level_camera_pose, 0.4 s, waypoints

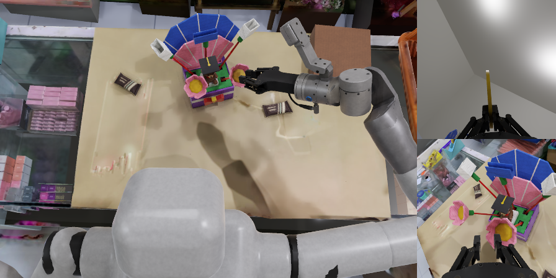R 84 765 400, -77 50 40, 61 36 71, 21. L -550 706 262, 36 -64 68, 19 -66 -72, 5. Camera 1040, -1 95 31, 100 1 0
R521691350423550540561536571021 L363677315536436568519434428005

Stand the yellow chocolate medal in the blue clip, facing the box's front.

L382687340547439564513433427000
